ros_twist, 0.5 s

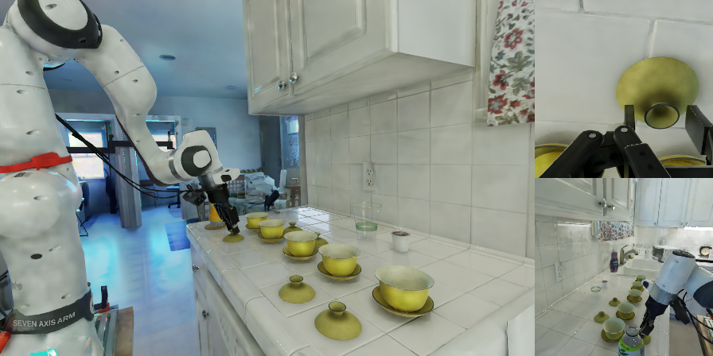R 443 199 35, 31 1 -95, -5 100 0, 46. Camera 149 -623 280, 47 88 -9, 88 -47 -5

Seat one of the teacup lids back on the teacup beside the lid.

twist: {linear: {x: -0.001, y: -0.001, z: 0.003}, angular: {x: 0.00, y: 0.00, z: -0.01}}
gripper: {position: 0.000}
